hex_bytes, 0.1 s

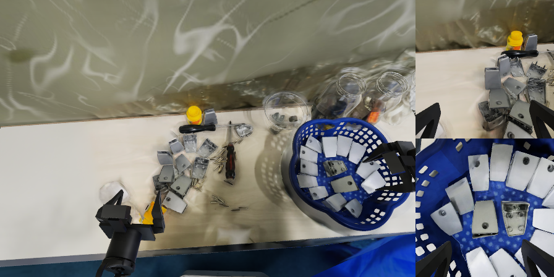R 408 561 147, -43 90 -6, -15 -1 99, 69. L -172 533 92, 4 36 93, 100 0 -5, 89. Camera 677, -2 91 41, 100 2 0

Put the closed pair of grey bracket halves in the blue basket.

done
